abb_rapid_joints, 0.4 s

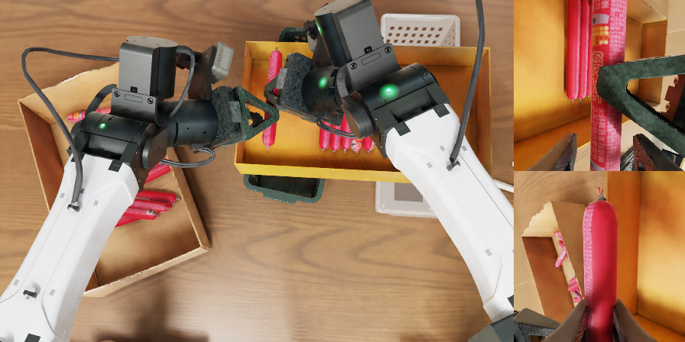R joints 28 109 94 -39 -30 45, 399 35 221, 25 66 -71, -6 -72 -69, 16. L joints -13 93 73 -36 45 -33, 360 50 224, 24 -77 -59, -1 -61 79, 36. Camera 144 -3 875, 21 9 -97, 2 -100 -9
T_ROB_R: MoveAbsJ [27.6,108.7,93.7,-39.1,-29.6,45.5], vmax, fine, tool0;
T_ROB_R: g_MoveTo 15.6;
T_ROB_L: MoveAbsJ [-13.1,93.0,73.3,-35.7,44.9,-32.8], vmax, fine, tool0;
T_ROB_L: g_MoveTo 35.9;

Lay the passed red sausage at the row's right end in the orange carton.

T_ROB_R: MoveAbsJ [26.3,106.3,96.1,-45.8,-28.8,43.0], vmax, fine, tool0;
T_ROB_R: g_MoveTo 10.2;
T_ROB_L: MoveAbsJ [-5.8,93.9,85.0,-59.8,43.4,-12.1], vmax, fine, tool0;
T_ROB_L: g_MoveTo 35.6;
